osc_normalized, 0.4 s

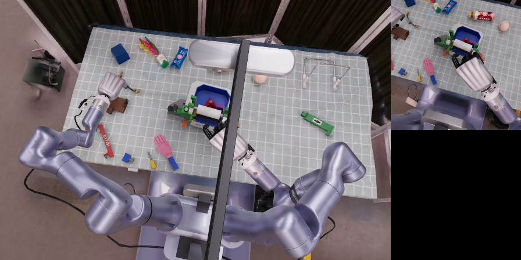R 282 -8 327, 42 58 -70, 10 74 67, 39, tips -30 92 116, -48 123 138, -41 79 80, -55 82 68, -71 77 58. L 462 413 111, 17 0 -99, 93 -33 16, 24, tips 9 100 121, 30 117 147, 33 77 94, 46 80 80, 63 78 73. Camera 20 15 1177, 28 4 -96, 14 -99 0

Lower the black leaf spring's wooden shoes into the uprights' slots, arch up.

[-0.056, 0.048, -0.006, -0.006, -0.028, 0.027, 0.10, 0.000, 0.000, 0.000, 0.000, 0.000, 0.000, 0.000, 0.000, 0.000, 0.000, 0.000, 0.000, 0.000, 0.000, 0.000, 0.000, 0.000, 0.000, 0.000, 0.000, 0.000, 0.58, 0.000, 0.000, 0.000, 0.000, 0.000, 0.000, 0.000, 0.000, 0.000, 0.000, 0.000, 0.000, 0.000, 0.000, 0.000]
